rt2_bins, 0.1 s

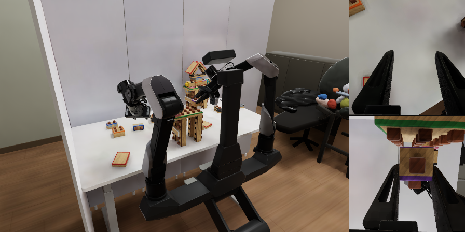R 233 -25 222, 4 86 -50, -100 4 -1, 31. L 242 286 189, 61 -37 -71, -52 -86 0, 50. Camera -638 602 613, 79 -45 -41, -49 -87 0

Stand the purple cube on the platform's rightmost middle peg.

0 128 128 128 128 128 128 255 128 128 128 128 128 128 121
